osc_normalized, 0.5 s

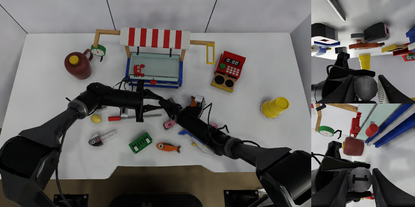R 345 -33 96, 66 73 -17, 8 -30 -95, 28. L 347 -15 91, 2 -90 -44, 100 -3 10, 27. Camera 127 2 757, 31 -1 -95, -2 -100 0

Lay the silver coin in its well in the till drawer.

[0.000, 0.000, 0.000, 0.000, 0.000, 0.000, 0.56, -0.001, 0.070, 0.031, 0.004, 0.002, 0.000, 0.22]
